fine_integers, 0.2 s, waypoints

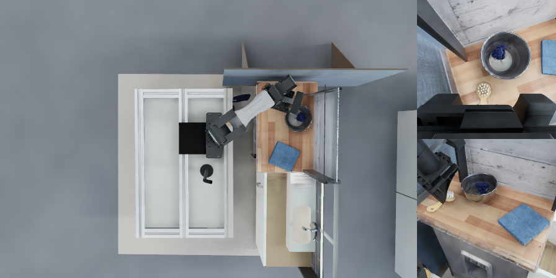R 254 158 42, 37 -13 -92, -33 -94 0, 42. Camera 14 52 1983, -2 -3 -100, 100 1 -2
25402,15844,4165,29736,-5016,6043,4151

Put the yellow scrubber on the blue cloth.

25922,16462,3042,29910,-5140,6422,4188
